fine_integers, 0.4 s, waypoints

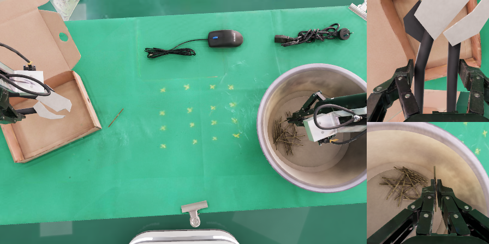R 388 -302 122, 7 46 -89, 91 34 25, 3. L 430 372 177, 2 4 -100, -99 -12 -2, 64. Camera 252 -20 953, 16 0 -99, -2 -100 0
38820,-30226,12208,-15700,-24096,-6442,341,43040,37193,17681,-23163,20547,244,6423

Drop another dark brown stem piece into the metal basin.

38606,-31287,10583,-15456,-24138,-6333,0,43034,37206,17665,-23161,20547,228,2298
